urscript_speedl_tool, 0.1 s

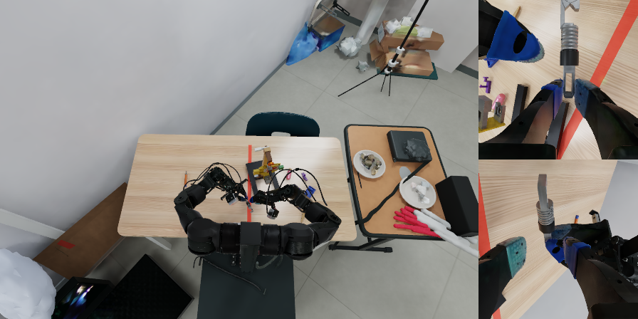R 61 1191 391, -80 59 -2, -59 -80 -13, 32. L 26 1209 409, 68 65 -34, -73 58 -36, 10. Camera 1328, 0 89 46, 100 0 0

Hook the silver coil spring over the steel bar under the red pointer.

speedl(in_tool([0.000, -0.013, 0.035, 0.00, 0.00, 0.00]), a=5) # right
rq_move(169) # right
speedl(in_tool([0.000, 0.000, 0.000, 0.00, 0.00, 0.00]), a=5) # left
rq_move(255) # left
